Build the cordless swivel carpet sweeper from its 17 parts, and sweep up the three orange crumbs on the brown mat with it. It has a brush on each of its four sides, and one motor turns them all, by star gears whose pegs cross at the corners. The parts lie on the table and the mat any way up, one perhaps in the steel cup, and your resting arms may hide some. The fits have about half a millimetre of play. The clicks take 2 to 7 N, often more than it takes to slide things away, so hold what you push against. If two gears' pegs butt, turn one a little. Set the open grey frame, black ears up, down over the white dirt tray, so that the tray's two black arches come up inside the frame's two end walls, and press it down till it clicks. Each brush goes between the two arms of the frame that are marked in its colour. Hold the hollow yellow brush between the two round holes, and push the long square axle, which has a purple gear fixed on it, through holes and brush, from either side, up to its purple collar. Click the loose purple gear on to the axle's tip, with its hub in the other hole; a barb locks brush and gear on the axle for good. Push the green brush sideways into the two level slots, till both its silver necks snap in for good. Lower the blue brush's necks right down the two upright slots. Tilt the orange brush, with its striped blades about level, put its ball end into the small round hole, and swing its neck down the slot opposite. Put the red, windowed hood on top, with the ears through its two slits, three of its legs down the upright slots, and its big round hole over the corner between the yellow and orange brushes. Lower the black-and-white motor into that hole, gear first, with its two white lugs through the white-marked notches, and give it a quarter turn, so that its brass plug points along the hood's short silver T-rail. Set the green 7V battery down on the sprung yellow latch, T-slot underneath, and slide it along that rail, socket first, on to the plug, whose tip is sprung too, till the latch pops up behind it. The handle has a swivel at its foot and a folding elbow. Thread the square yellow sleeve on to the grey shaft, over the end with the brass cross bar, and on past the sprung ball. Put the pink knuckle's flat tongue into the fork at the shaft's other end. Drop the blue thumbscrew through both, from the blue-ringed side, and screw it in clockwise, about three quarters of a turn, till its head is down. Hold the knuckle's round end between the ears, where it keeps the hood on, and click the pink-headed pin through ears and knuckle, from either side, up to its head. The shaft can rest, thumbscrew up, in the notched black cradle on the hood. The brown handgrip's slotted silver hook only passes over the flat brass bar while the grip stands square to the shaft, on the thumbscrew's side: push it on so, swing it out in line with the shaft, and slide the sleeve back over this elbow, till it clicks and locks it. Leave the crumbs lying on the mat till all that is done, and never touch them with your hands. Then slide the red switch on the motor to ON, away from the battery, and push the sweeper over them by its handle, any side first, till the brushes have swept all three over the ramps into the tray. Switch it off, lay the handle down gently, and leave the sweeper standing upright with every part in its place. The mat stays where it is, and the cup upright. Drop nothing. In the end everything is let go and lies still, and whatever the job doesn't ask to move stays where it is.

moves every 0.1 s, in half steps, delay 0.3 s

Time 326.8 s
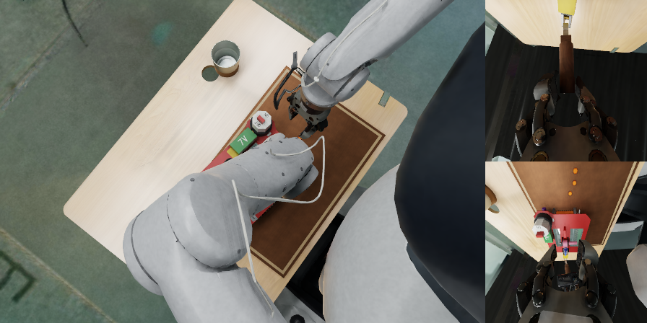C580 R534728311490599489570499429039e597628356 L481726258444576467569521431028e486613249

hold
L497506500
L496512501502502499490
L497514500
L499510498
L500506497
L503504497
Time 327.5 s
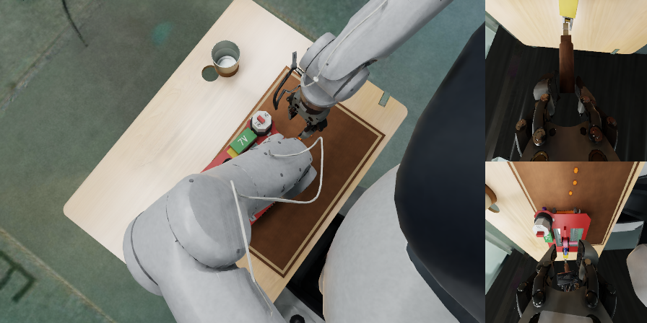C580 R534728311490599489570499429039e597628356 L481727258444577468569521431028e486614249

L503502497499502498490e489508493
L503502497e488508492
L498502501494500492490
L492500509487500487490
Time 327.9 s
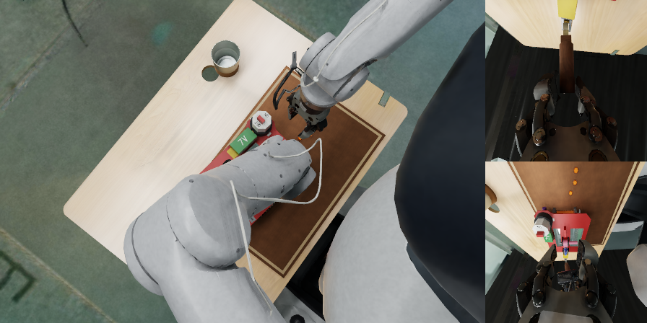C580 R534728311490599489571499429039e597628356 L481728258444577468569521431028e486615248

L489500514487498487490
L490500513490498490490
L493500508495498494490
L493500508495498494490
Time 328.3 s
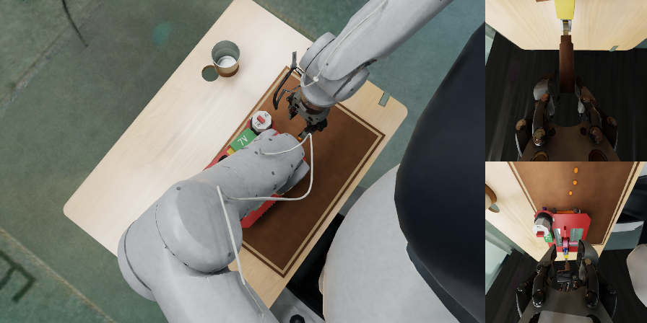C580 R534728311490599489571499429039e597628356 L480729258448578465569514429028e484616247

L492500509491500492490
L492500509492498493490
L495504507
L498506504
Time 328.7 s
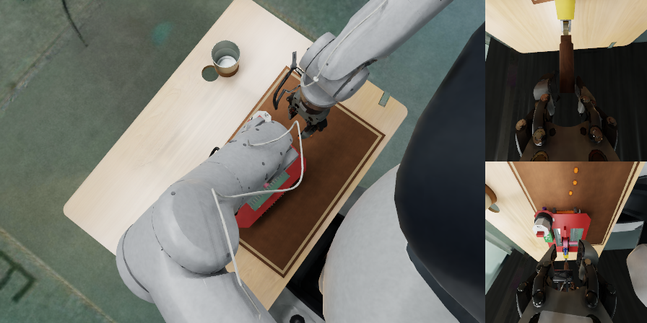C580 R534728311490599489571499429039e597628356 L478729261453578459570504428028e483617246

L500504503
hold
hold
hold
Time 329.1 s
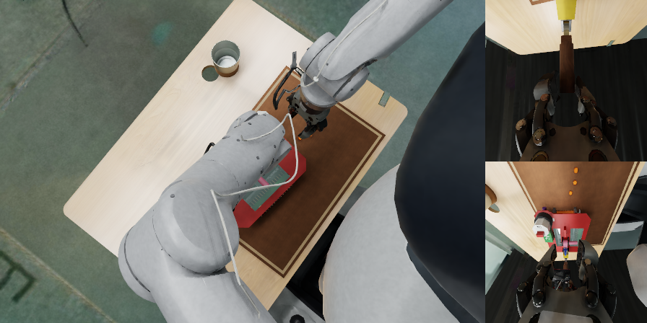C580 R534728311490599489571499429039e597628356 L477729262456578456570500429028e483619246

L501506502
L501510502503500500490
L503514500
L504516499502498499490
L506518498
L509522495503498497490
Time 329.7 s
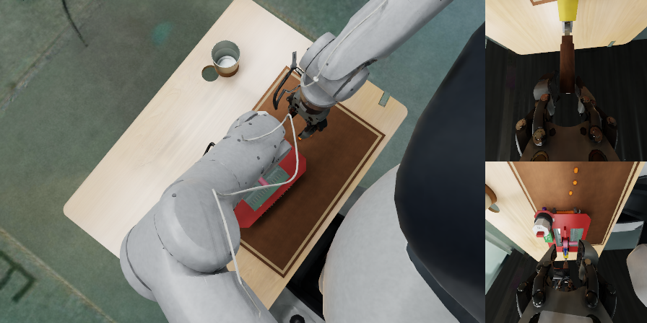C580 R534728311490599489571499429039e597628356 L477730262455578457571501429028e483619247

L512520496
L515520496502498493490
L516518497502498493490
L516518497502500493490
